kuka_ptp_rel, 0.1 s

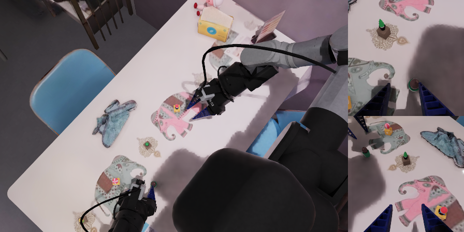R joints -9 -93 43 -107 21 -33 -19, 292 -252 144, 30 75 -59, 91 -41 -5, 40. L joints -19 59 -55 -124 42 31 96, 261 37 77, 27 -70 -66, -93 -37 1, 41. Camera 148 23 1115, 18 -22 -96, -78 -63 0

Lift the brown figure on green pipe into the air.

R: PTP_REL {A1 -0.52, A2 0.56, A3 0.00, A4 1.21, A5 0.27, A6 -1.64, A7 -0.27}
R: GRIP(40.0)
L: PTP_REL {A1 0.24, A2 0.73, A3 -0.54, A4 0.23, A5 0.54, A6 -1.46, A7 0.58}
L: GRIP(39.7)
